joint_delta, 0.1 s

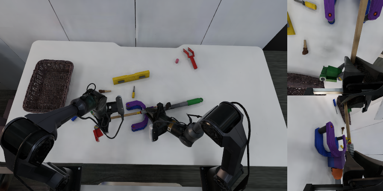R joints 40 117 -22 -7 -67 -75, 276 -31 85, 61 69 -40, 49 7 87, 17. L joints -30 99 -50 0 45 45, 240 164 86, -1 0 -100, -97 -25 1, 20. Camera -9 15 903, 41 -3 -91, -1 -100 3

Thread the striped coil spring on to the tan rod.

R513499485513519501483 L500500500500500500480
